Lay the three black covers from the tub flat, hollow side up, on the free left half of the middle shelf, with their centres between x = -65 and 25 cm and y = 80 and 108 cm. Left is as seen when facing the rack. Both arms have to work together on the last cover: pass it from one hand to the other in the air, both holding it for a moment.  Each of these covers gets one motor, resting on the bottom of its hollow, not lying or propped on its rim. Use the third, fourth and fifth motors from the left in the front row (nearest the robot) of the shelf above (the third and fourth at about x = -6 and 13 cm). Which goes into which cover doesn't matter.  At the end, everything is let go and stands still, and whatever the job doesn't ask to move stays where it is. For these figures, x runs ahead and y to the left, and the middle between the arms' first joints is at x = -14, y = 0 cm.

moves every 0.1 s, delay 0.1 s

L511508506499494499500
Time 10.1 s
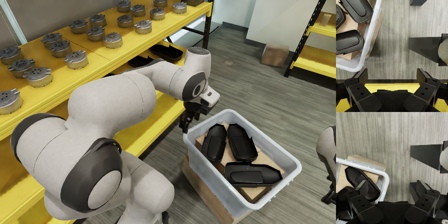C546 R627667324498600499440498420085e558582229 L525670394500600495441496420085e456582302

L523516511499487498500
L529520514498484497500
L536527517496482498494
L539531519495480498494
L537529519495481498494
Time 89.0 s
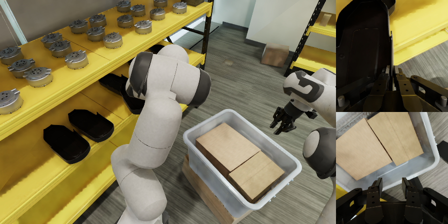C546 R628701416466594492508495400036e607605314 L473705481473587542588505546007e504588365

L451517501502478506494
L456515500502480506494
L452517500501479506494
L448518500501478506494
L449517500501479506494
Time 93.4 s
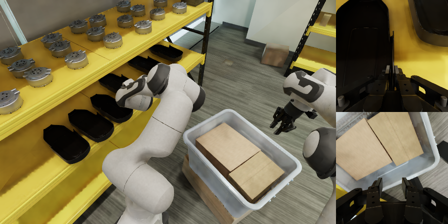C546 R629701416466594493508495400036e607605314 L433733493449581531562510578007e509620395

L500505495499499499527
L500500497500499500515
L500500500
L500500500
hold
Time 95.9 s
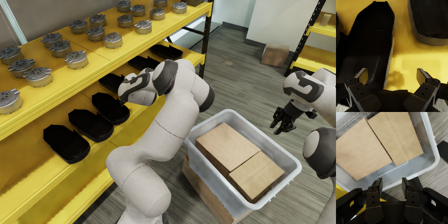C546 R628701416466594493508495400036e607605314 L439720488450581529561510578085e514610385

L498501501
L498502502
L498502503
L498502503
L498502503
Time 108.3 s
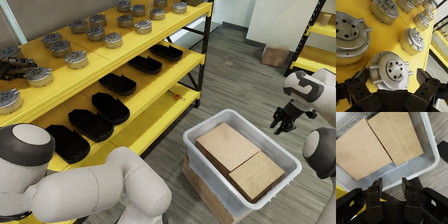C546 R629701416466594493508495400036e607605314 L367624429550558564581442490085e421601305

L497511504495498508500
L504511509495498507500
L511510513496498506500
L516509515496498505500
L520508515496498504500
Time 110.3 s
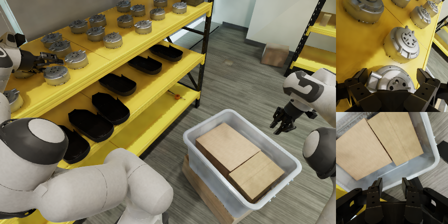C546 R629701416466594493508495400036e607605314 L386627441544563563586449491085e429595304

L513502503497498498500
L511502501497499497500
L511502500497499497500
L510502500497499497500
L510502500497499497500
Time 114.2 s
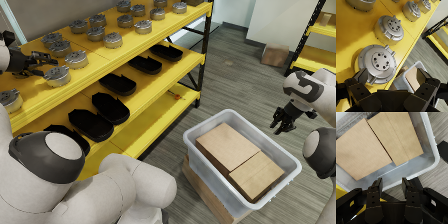C546 R629701416466594493508495400036e607605314 L390618423544565562584447496085e440592293

L488492496507502498500
L488491497507502497500
L488489499508502497500
L487488501508502496500
L486488501508502496500
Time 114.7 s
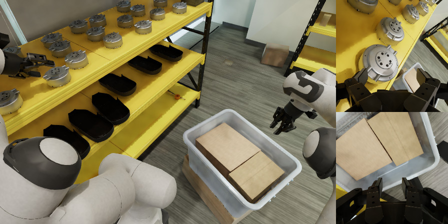C546 R629701416466594493508495400036e607605314 L387617421545562565583445494085e438594292

L488489501507502497500
L490490501506502498500
L493491501505502498500
L494491501505502499500
L495492501505502499500
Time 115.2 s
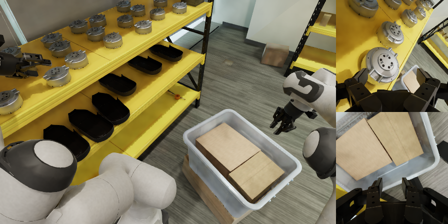C546 R629701416466594493508495400036e607605314 L385616421546559567582444493085e436596291

L495492501504502499500
L495494501504502499500
L497496501503502499500
L499498500
hold
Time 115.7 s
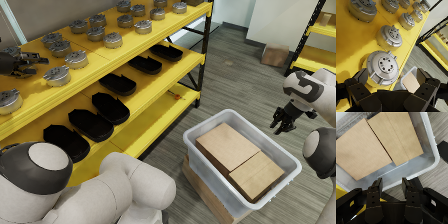C546 R629701416466594493508495400036e607605314 L384614422548556568582443489085e434597291

hold
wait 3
L498502514498499501500
L497504529497499502500
L495505543496499503500
L493506540496498503500
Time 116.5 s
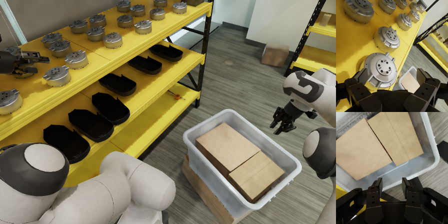C546 R629701416466594493508495400036e607605314 L385614424550554568581443486085e432598293

L495514541494497504500
L496522539492496505500
L495520527492495505500
L498526524492495506500
L500531521491495506500
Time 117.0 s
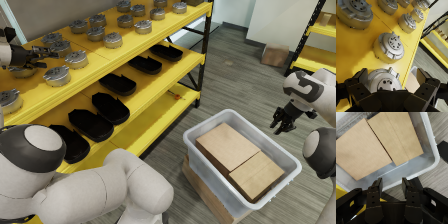C546 R629701416466594493508495400036e607605314 L387618438550557565582444486085e428596302

L498527515493495506500
L497523510494495505500
L500516501495495504500
L504512494496495504500
L509511489496495503500
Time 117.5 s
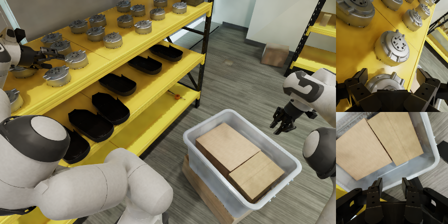C546 R629701416466594493508495400036e607605314 L389623441549561562583445489085e430594304

L514510486497495503500
L516511485497496503500
L516511487497496502500
L514511490497496501500
L510510494498496501500
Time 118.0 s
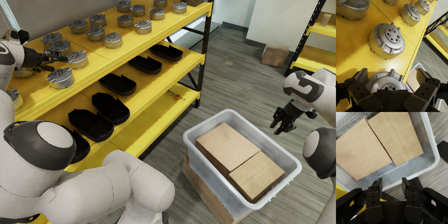C546 R629701416466594493508495400036e607605314 L394623437547563562584447490085e434592300

L509509495498496500500
L508508495498496500500
L509508494498496500500
L510507494499496500500
L511507493499496500500
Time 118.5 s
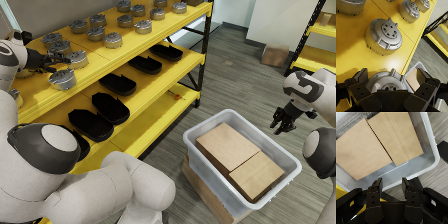C546 R629701416466594493508495400036e607605314 L396623435546564561585448491085e436592298

L508507495499496499500
L506507496499496499500
L504507498500496499500
L503506498500497499500
L503506498500497499500
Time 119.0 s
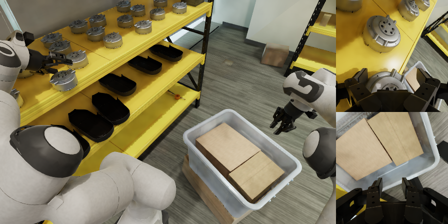C546 R629701416466594493508495400036e607605314 L398624434546564561585448491085e438592297

L503506498499497499500
L503506498499497500500
L503505498
L501503499
hold
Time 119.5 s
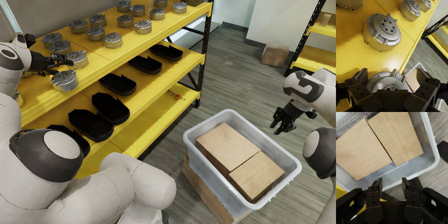C546 R629701416466594493508495400036e607605314 L399625434545564563585447494085e438592295

hold
hold
hold
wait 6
L496484501503500498500
L494469501505500497500
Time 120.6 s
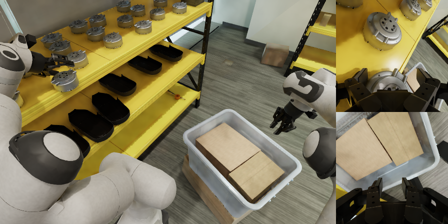C546 R629701416466594493508495400036e607605314 L399625433544565562585448494085e438593295

L499464514506500496500
L507464527506501494500
L515470533505502494500
L519479541504502494500
L518485545503501495500
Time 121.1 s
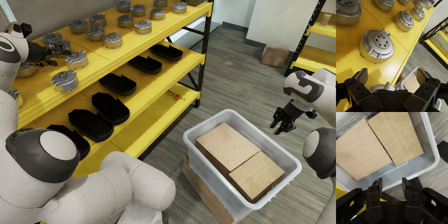C546 R629701416466594493508495400036e607605314 L400615439545560566584447491085e436593297

L516490549502500496500
L511493540
L510496541
L511496542
L513497547500498499500
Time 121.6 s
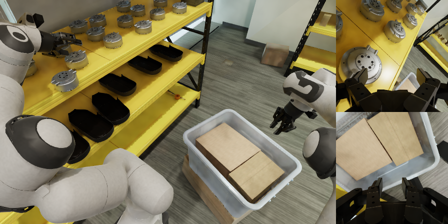C546 R629701416466594493508495400036e607605314 L407612453549556567582444488085e431592306

L510498540
L512500542
L513500542
L515501546
L511500538
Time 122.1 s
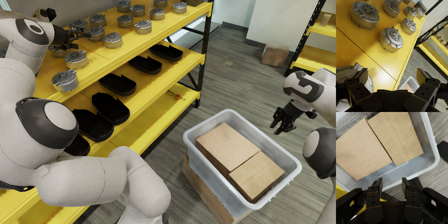C546 R629701416466594493508495400036e607605314 L413613467550555567581443487085e430590316

L512500540
L513499541
L514499544
L512499538
L511498534
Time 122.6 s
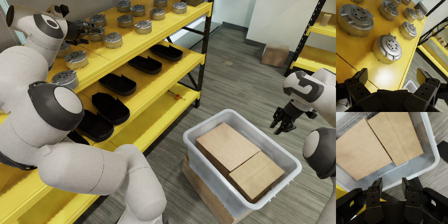C546 R629701416466594493508495400036e607605314 L421615482550555567581442487085e430589328

L508496529500497501500
L505495525500497501500
L504495522
L503495519
L502494516
